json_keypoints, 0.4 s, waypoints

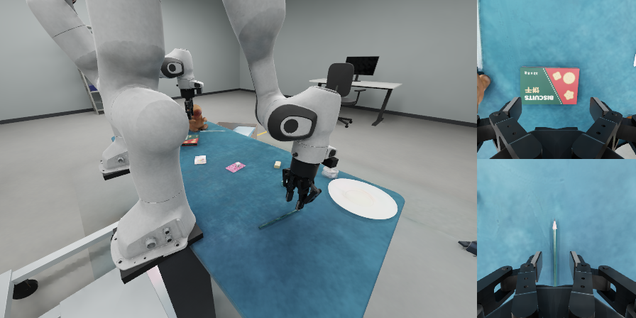R 337 -432 60, -9 2 -100, -15 -99 0, 35. L 332 313 161, 0 0 -100, -52 -86 0, 85. Camera -63 -669 450, 53 70 -49, 80 -60 0
{"right": {"points": [347.7, -434.0, 179.4, 341.6, -404.8, 60.0, 333.2, -459.3, 59.8]}, "left": {"points": [332.1, 313.5, 281.5, 304.9, 268.2, 161.6, 359.1, 358.0, 161.3]}}

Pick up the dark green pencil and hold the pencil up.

{"right": {"points": [348.6, -435.0, 177.2, 341.8, -406.3, 57.7, 333.5, -460.6, 57.8]}, "left": {"points": [332.4, 313.4, 281.5, 304.9, 268.2, 161.7, 359.2, 358.1, 161.3]}}
